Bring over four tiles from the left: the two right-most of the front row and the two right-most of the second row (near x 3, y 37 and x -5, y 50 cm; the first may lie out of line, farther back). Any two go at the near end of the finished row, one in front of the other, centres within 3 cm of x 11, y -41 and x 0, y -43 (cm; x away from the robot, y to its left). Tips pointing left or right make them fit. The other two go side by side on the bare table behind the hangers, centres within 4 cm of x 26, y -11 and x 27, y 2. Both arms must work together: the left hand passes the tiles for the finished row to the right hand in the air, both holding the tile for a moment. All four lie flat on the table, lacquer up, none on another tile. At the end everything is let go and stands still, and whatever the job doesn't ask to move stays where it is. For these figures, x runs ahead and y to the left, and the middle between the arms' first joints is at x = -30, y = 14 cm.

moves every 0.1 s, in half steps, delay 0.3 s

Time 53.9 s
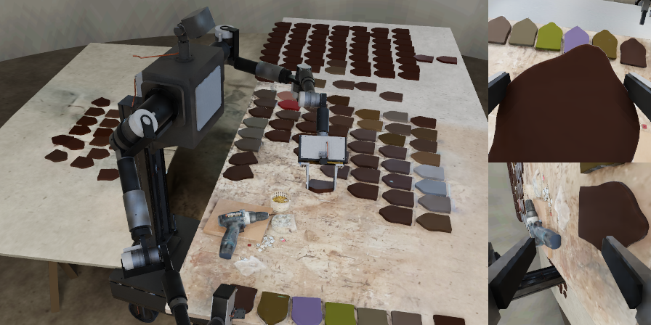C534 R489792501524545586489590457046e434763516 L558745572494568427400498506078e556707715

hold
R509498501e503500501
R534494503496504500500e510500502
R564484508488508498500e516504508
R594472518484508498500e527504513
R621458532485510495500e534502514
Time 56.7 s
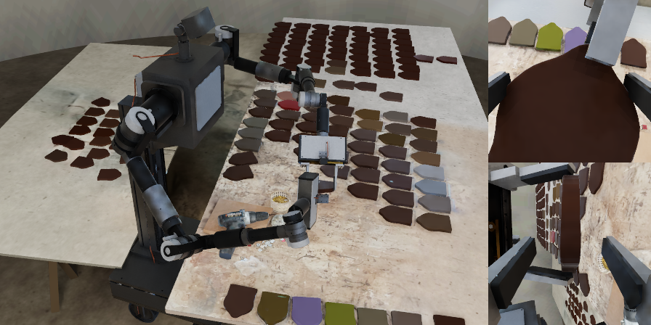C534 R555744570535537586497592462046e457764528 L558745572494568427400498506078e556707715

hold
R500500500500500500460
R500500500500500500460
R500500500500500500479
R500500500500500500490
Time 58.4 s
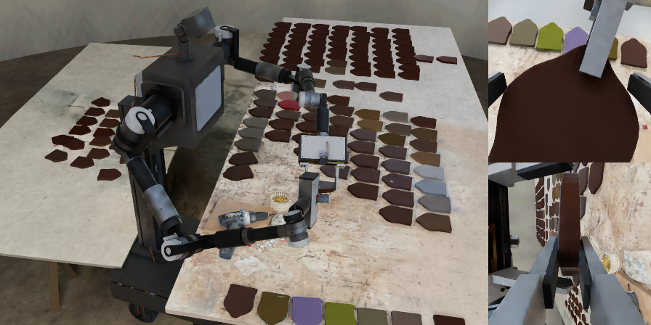C534 R555744571535537586497592461011e457764529 L559745572494568427400498506085e556707715

L502490504
L501478508
L500474511
L503472512
L502476510
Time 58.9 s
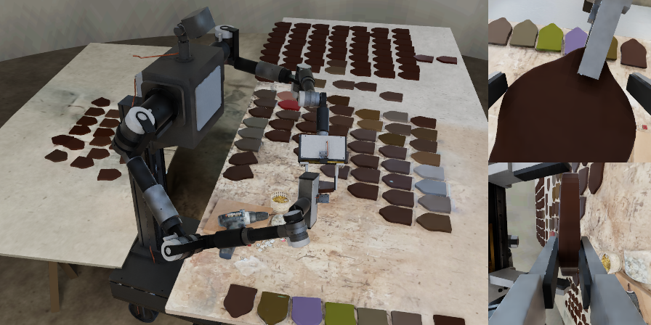C534 R555744571535537586497592461011e457764529 L558744572494568427400498506084e556706715

L502488504e506482508
Le504486505
hold
hold
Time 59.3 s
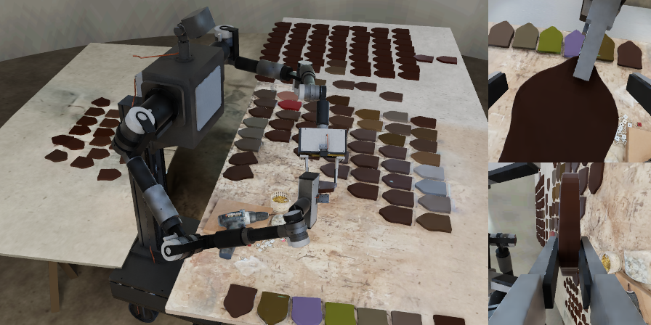C534 R555744571535537586497592461011e457764529 L558739574494568427400498506084e557704716

hold
R491514489e490506498
R466550454499500503490e463520494
R427596413498500505490e429532486
R386630376499500507490e395542481
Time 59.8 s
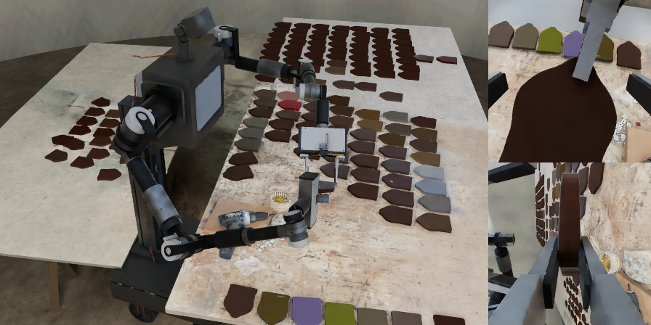C534 R555745571535537586497592461011e456765528 L558738574494568427400498506084e557702717

R344648359498500510490e370540478
R309646356496500512490e353532479
R282630365498498512490e346518477
R274602381499496509490e349502480
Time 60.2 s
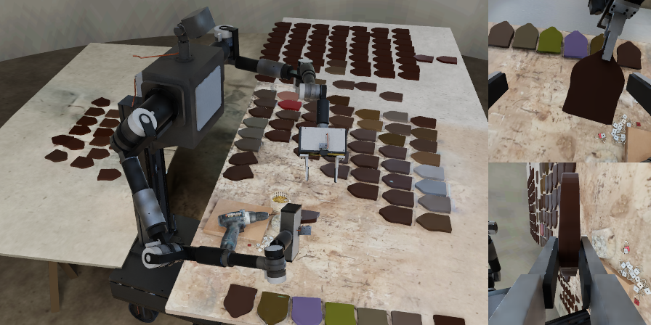C534 R536766551533540586495591460011e440770526 L558738574494568427400498506084e557702717

R281572400499496507490e363488483
R308542421499496507490e385480484
R352520446498496505490e415478488
R415510472e452484494
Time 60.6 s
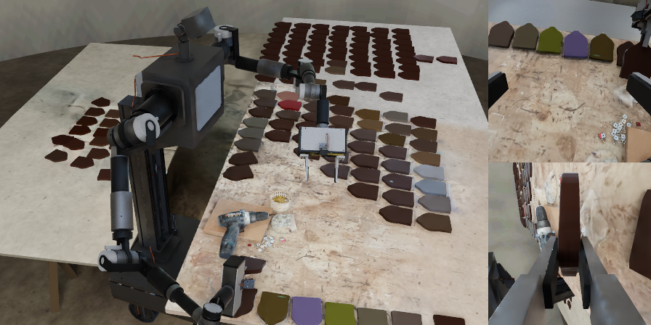C534 R491791524527543586490590458011e411774521 L558738574494568427400498506084e557702717

R468504490e481492497
R495502498
hold
hold
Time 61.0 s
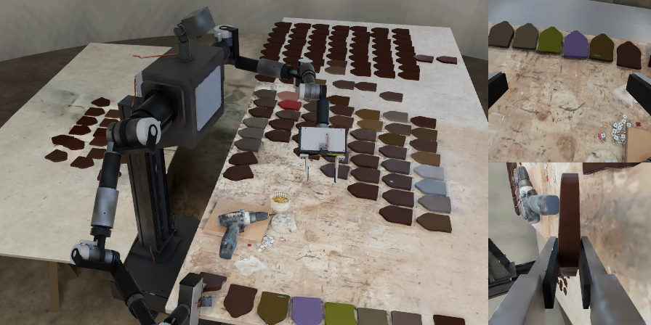C534 R465795514524545586488590457011e394770519 L558738574494568427400498506084e557702717

hold
L494508507501504497500e504504505
L480534525506512493500e511512515
L460564551510526487500e519520529
L441596578517538482500e524532542
L423618607520548481500e527540554
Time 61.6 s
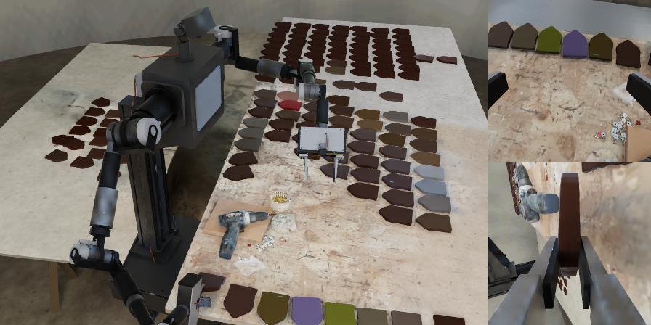C534 R464796514524545586489590457011e394770519 L557740575493568427400500509084e558703718

L407630631521558483500e529546564
L392642663523566482500e528552573
L379642688522572485500e525556581
L371632707520576492500e520558585
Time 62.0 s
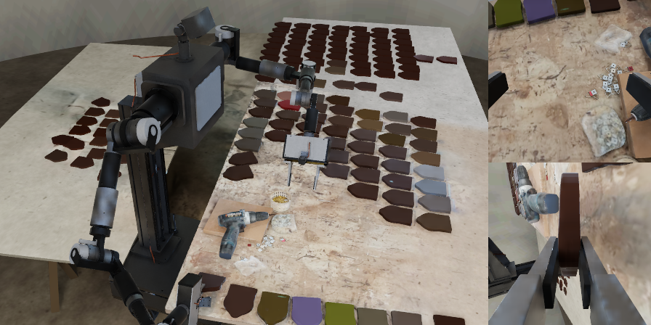C534 R464795514524545586489590457011e394770519 L542761594482578440409510541084e563710727

L371610711516576498500e515554583
L371590717514574503500e510550582
L379568710509568507500e504546578
L393546691506562510500e501540571
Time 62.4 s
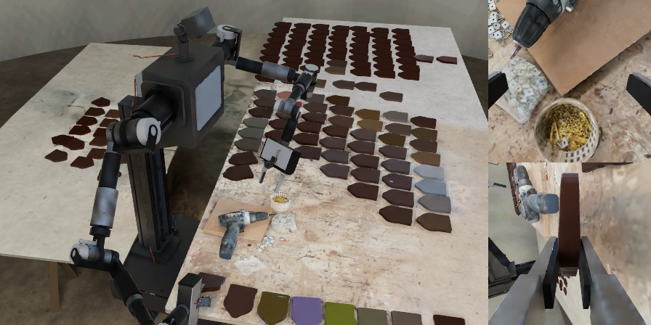C534 R464795514524545586489590457011e394770519 L516789635465588468446509584084e567721744

L413528661506550510500e498532557
L437514615504536509500e497522540
L461506568500522506500e497514525
L487502525501506502500e500506511
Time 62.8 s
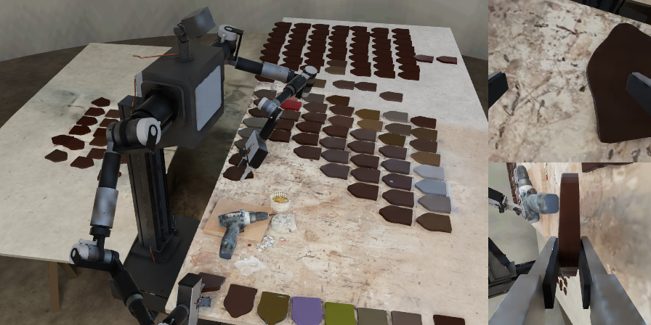C534 R464795514524545586489590457011e394770519 L491802677451587496493501600084e568729759

L498500505
hold
hold
hold
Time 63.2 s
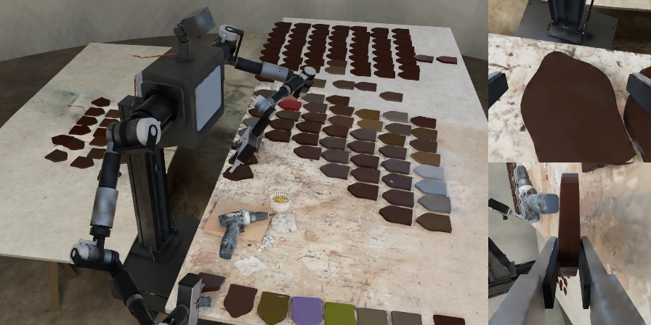C534 R464795514524545586489590457011e394770519 L484803690448585504507500600084e568732764

L492508501
R500502500 L482516503
R500504500 L477518503500498500500
R500504500 L477518503e488534503
R500504500 L478520505e484538504
L482512503501498502500
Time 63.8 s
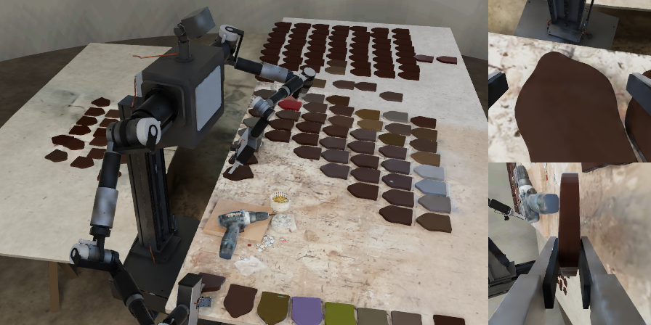C534 R464796514524545586489590457011e394770519 L482806691448586503506500600084e567734764

R499504498 L494516500
R499506498 L500524500
R500506500 L498524501
R501506502 L498516501e487528510
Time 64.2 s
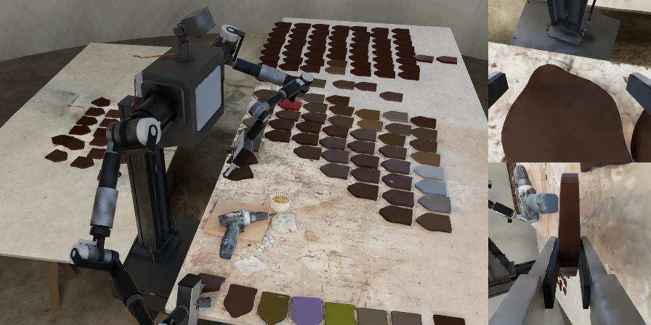C534 R464796514524545586489590457011e394770519 L478809691448585503505499600084e565740764

R500508500 L500512500e487530510
R500508500 L509506501
R500508500 L522502500
R500506500 L523500499
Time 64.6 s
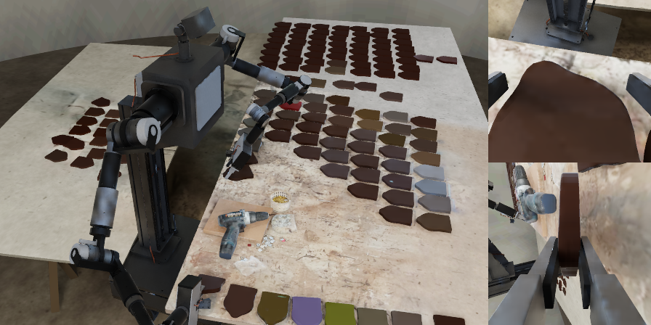C534 R464797514524545586489589457011e394770520 L478813691448585503505499600084e564743765

R500506500 L523500499500506494500
R500508500 L527502497499514487500e499500483
R500514500 L529502497498516486500e498502479
R500518500 L526500494497514488500
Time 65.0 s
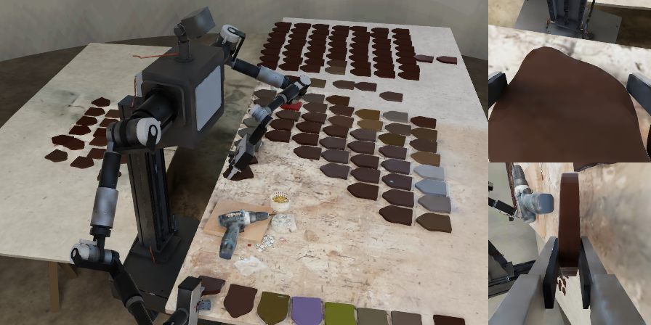C534 R464799514524545586489589457011e394770520 L481814691448585503506500600084e563744766

R500510500501498502540 L516500496499508492466
R500502500501500502540 L504498498499502498466
R502500499500500500540 L500498500500502500468
R498500501500500500532 L500500500500500500468
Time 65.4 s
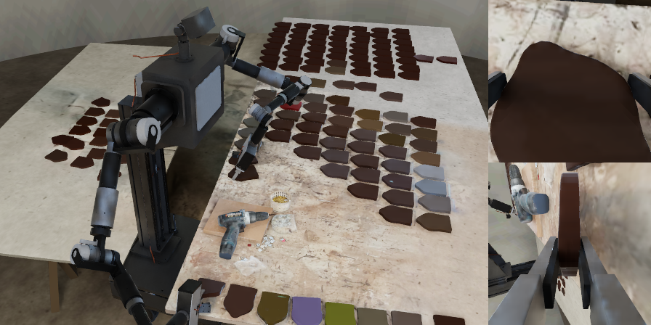C534 R464802514524545586489590457020e394771520 L487814691457590507516500599083e564743763

R500500500500500500517 L500500500500500500468
hold
hold
hold
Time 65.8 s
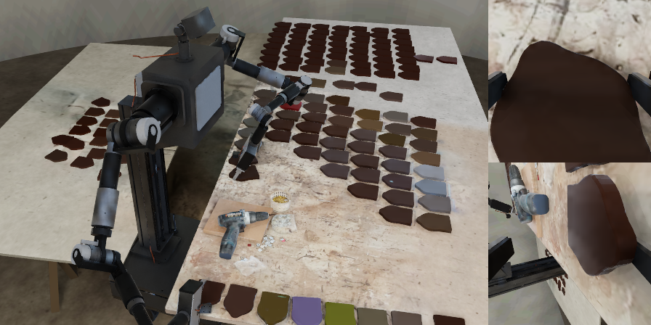C534 R465802514524545586489590457080e395771520 L488814690458590507517500599083e564742762

hold
R497500488 L500496500
R493500477 L500490500
R495500476 L500488500
R494498474 L501490497e495514504
R496500484 L499494498e492518506
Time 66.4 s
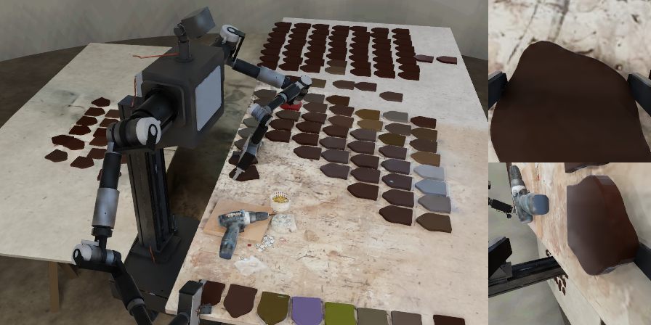C534 R464802513524544587489590458082e395770519 L488814691458590507517500599083e564742762

R499488492500500500463 L502486499
R500476494500500500463 L510478498
R500474494500500500487 L514474497
R498474494 L514474497
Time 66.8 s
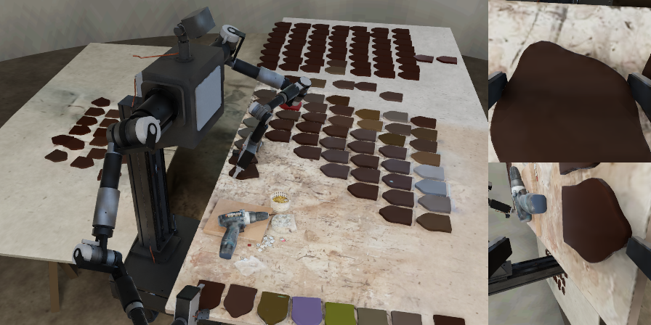C534 R463802509524544587489590458070e397768517 L488812691458590508517500599083e563743762

R498472494 L514474497e500502504
R500474494 L512474497e498508505
R500474494 L509474496
R500482496 L507484497
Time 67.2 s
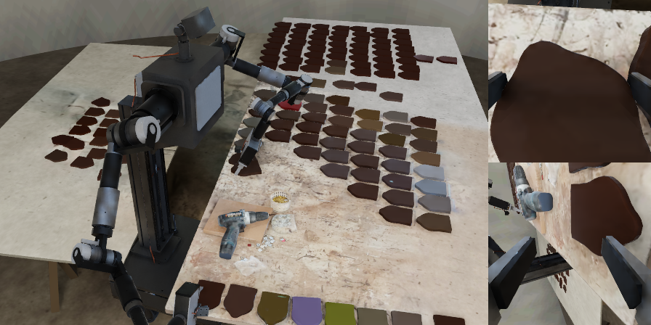C534 R463797508523544587488590458046e397767516 L491806690458590508517499599083e564741762

R500494500 L504494498
hold
hold
hold
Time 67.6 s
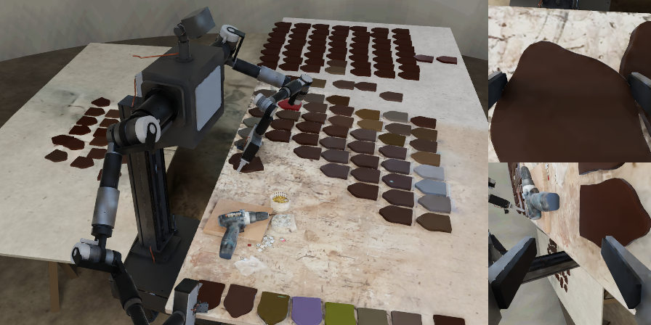C534 R463792507523544587489590457046e397766515 L492802690458590507517500599083e565741763

hold
L524494464491500495490e507484491
L583476377469500482490e518444465
L648442287448504467490e526400437
L685398251439508458490e523372425
L672378282446510457490e513380436
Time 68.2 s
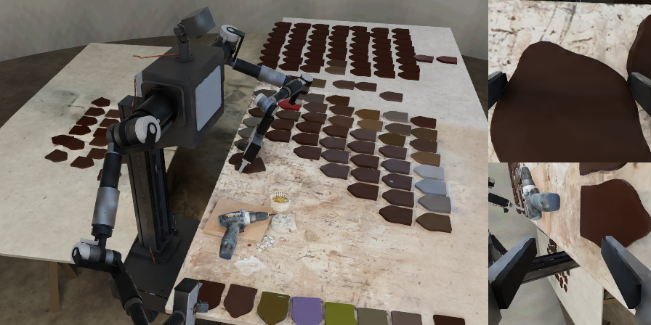C534 R463792507523544587489590457046e397766515 L497801683461592502517505598083e566737760

L615400360463508468490e505416459
L544454445486504486490e501464482
L508492492
hold
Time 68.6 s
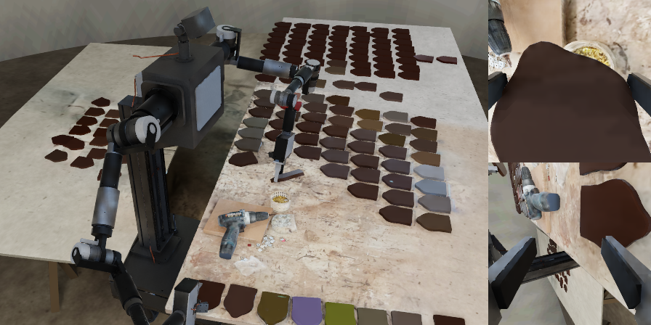C534 R463792507523544587489590457046e397766515 L531781637486593465529538588083e570716748

hold
hold
hold
hold
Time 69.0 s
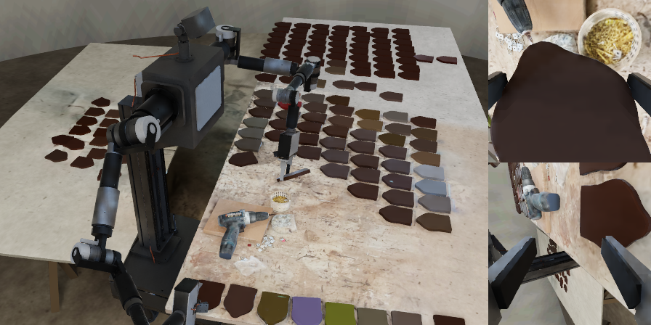C534 R463792507523544587489590457046e397766515 L535778633489592462531540586083e570712746

hold
R517506510e510506504
R567518546501496497500e539524516
R629528594503488497500e580542532
R686524646502482495500e623550547
R723500696498478490500e653546562
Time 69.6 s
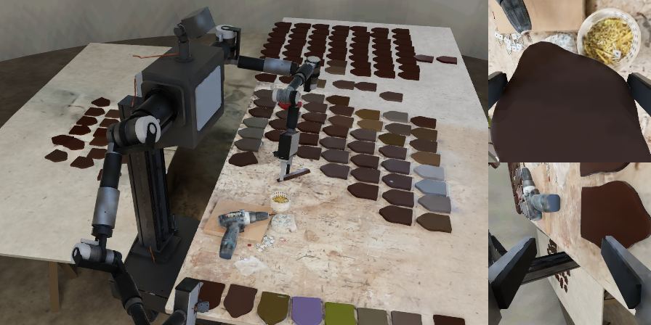C534 R466793508523544587489590457046e400767516 L535778633489592462531540586083e570712746

R735464740497472486500e674532575
R633466651498480490500e607512545
R621446667495480487500e609498550
R653414740491476482500e647486573
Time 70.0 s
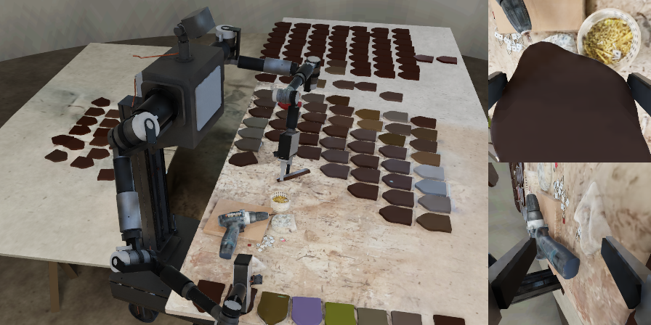C534 R506795542514544589498590456046e424776526 L535778633489592462531540586083e570712746

R597432672494478485500e605486554
R566430659492480486500e592476549
R570412701491480484500e606466562
R549408698492478482500e600462565
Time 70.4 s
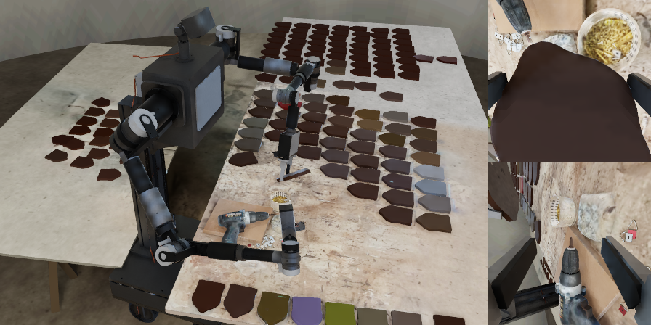C534 R535782582505547588514587453045e451775539 L535778633489592462531540586083e570712746

R521446619495486487500e557474539
R506480545496494495500e521488515
R499496509
hold
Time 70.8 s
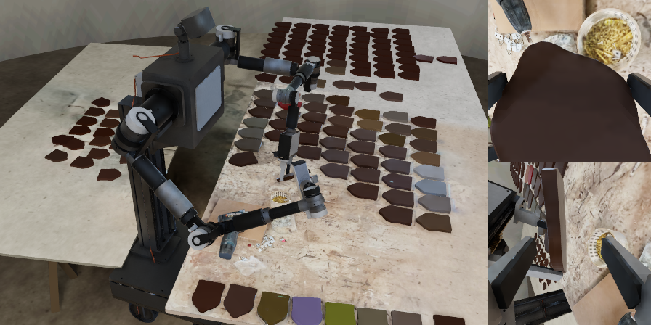C534 R546766618498551586529582452045e469770549 L535778633489592462531540586083e570712746

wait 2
R500512515e497506508
R499530539e493518520
R499534544e492520523
R497516523e496510512
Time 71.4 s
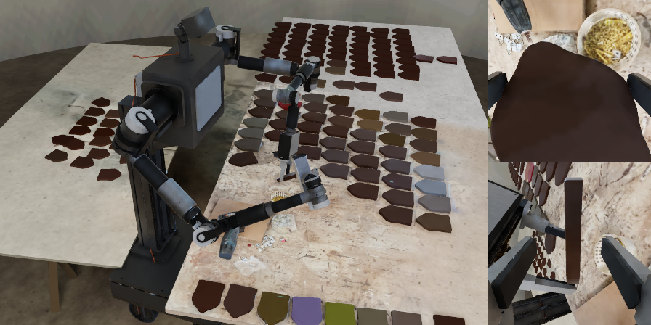C534 R547765621498552585531582451045e471769551 L535778633489592462531540586082e570712746

R499504507
hold
hold
hold
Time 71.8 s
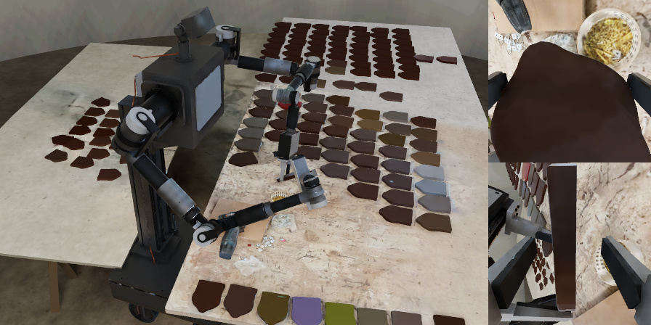C534 R546771627498553585530582450045e470771554 L535778633489592462531540586082e570712746

R499500498500500500460
R500500500500500500460
R500500500500500500480
R500500500500500500490
R500500500500500500490
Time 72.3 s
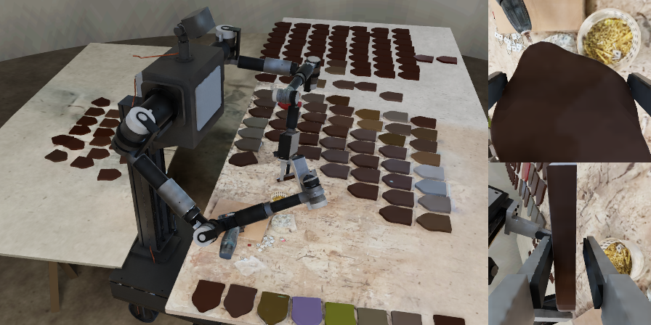C534 R546770627498552585530582451015e470771554 L535778633489592462531540586082e570712746

R500500500500500500490
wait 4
L500500500500500500514
hold
hold
hold
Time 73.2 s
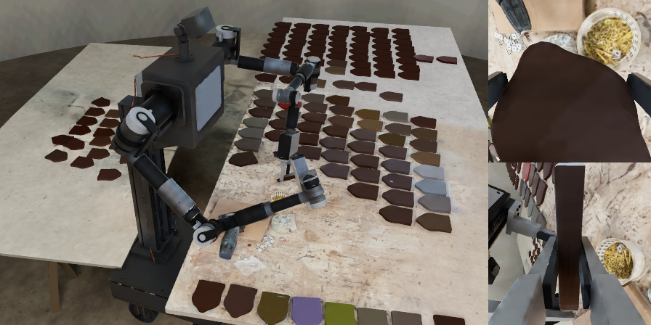C534 R546770627498552585530582451011e470771554 L535778633489592462532540586082e570712746

hold
hold
hold
L496490506
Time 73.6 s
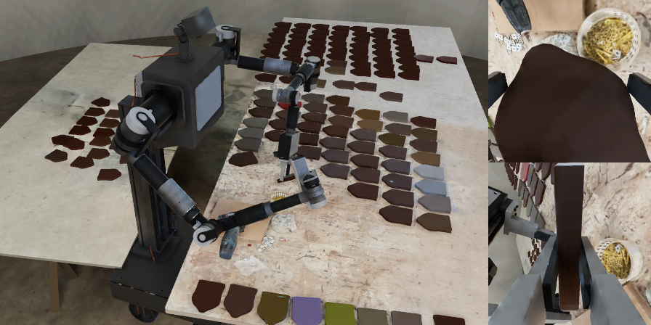C534 R547771627498553585530581450011e470771554 L535778633489592462532540586084e570712746

L492480512
L492476512
L492476512
L494480511
L498490505
hold
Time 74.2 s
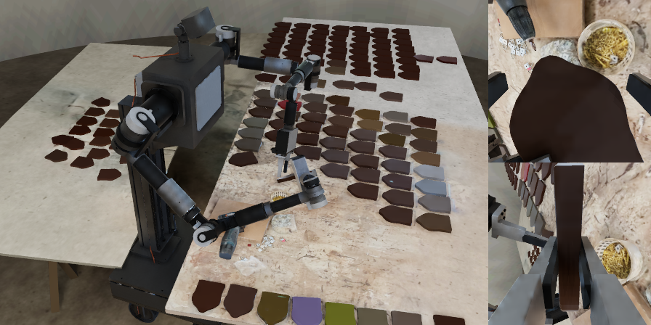C534 R547771627498553585530581450011e470771554 L532774635488592462532540586084e570711747

hold
hold
R514516471500508504490e491500484
R542556392501530517490e468500448
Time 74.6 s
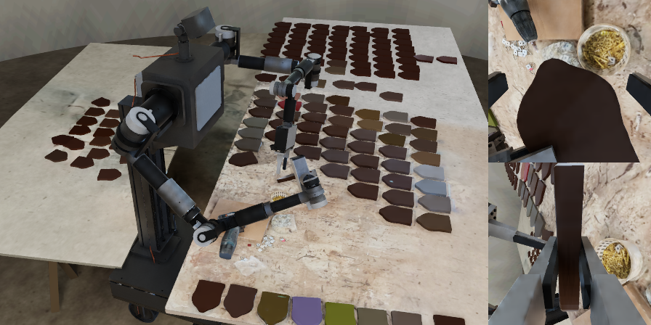C534 R547771627498553585530581450011e469771553 L532772636488592462532540586084e570709748

R563598301501554528490e441498410
R556618241498566531490e424490395
R531610239497562529490e425486403
R509572317497542519490e448488437
R501528424499518507490e477494475
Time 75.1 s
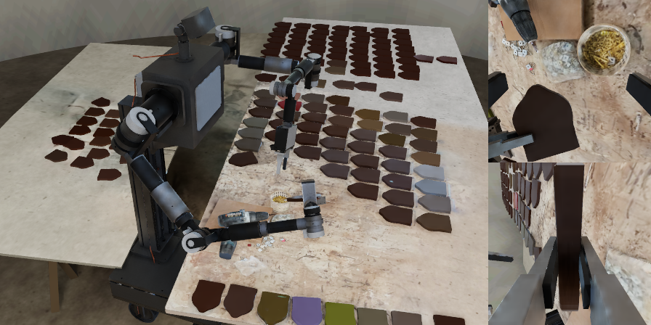C534 R556785599514553584504584446011e462771542 L532772636488592462532540586084e570709748

R499504487
hold
hold
hold
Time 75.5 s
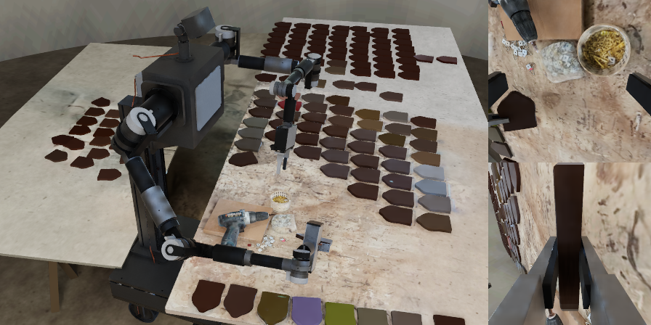C534 R559797568529556577481583447011e452769530 L532772636488592462532540586084e570710748

L498518522504498505500e502508516
L491564584517496519500e509528553
L472610659532492536500e510550602
L442634721543488552500e503564639
L405624751546486563500e489568662
L375590753546484570500e474562669
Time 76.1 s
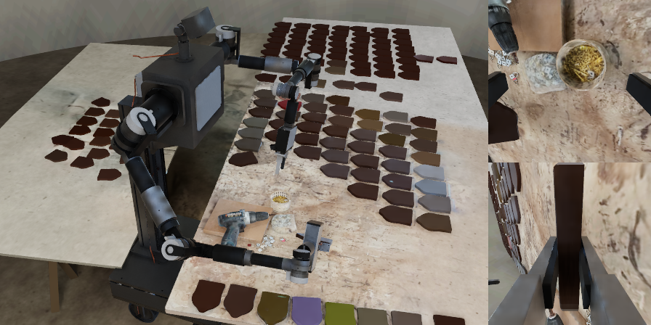C534 R559797568529556577481583447011e452769530 L530781648479593470526535590084e571713757

L365550722540484566500e463550652
L383516667529484555500e460534623
L427500595517490532500e473518572
L472500537507496512500e488508529
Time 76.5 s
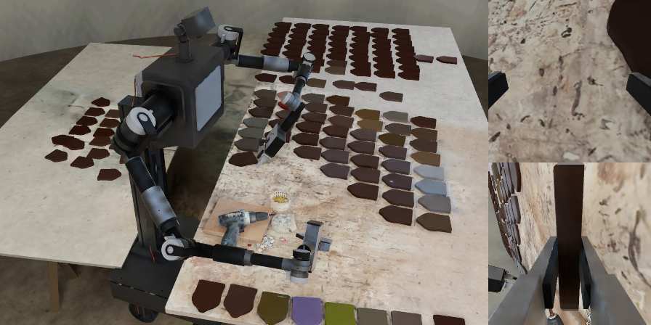C534 R559797568529556577481583447011e452769530 L507802699439579495506511599084e569725786

L496500506
hold
hold
hold
